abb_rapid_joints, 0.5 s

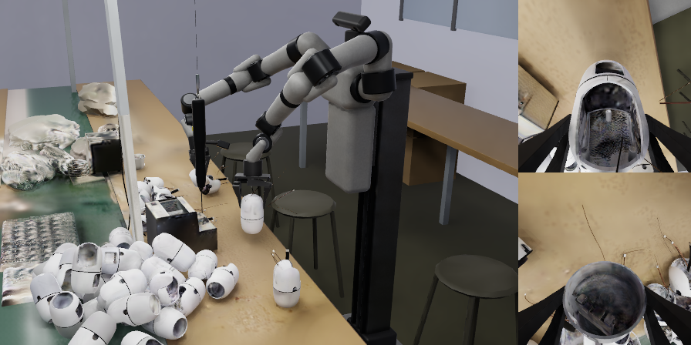R joints -41 55 -44 -78 -57 -69 -33, 409 -260 115, -5 32 -95, 19 93 31, 69. L joints -86 23 -108 -106 18 47 -40, 347 74 126, 9 18 -98, -90 43 0, 68. Camera 930 1692 857, -33 -88 -34, -94 35 0
T_ROB_R: MoveAbsJ [-41.4,54.7,-44.3,-78.5,-57.1,-69.2,-33.1], vmax, fine, tool0;
T_ROB_R: g_MoveTo 69.3;
T_ROB_L: MoveAbsJ [-86.3,23.2,-108.0,-105.6,17.6,47.3,-39.6], vmax, fine, tool0;
T_ROB_L: g_MoveTo 67.5;

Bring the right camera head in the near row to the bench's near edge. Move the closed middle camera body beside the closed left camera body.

T_ROB_R: MoveAbsJ [-45.0,51.3,-50.4,-72.5,-41.9,-67.6,-41.4], vmax, fine, tool0;
T_ROB_R: g_MoveTo 58.8;
T_ROB_L: MoveAbsJ [-89.8,26.9,-112.5,-105.6,11.6,37.2,-40.6], vmax, fine, tool0;
T_ROB_L: g_MoveTo 56.4;
